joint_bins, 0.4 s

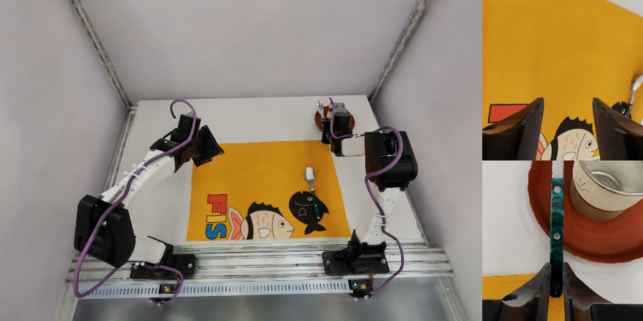R joints 1 115 60 24 5 1, 511 -308 42, 85 -6 -53, -6 -100 2, 12. L joints -22 77 59 -27 3 -45, 327 140 175, 62 -30 -72, 20 -83 52, 49. Camera -190 50 916, 55 0 -83, -2 -100 -1

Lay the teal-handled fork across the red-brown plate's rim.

128 131 129 130 128 127 0 132 121 123 127 129 132 139
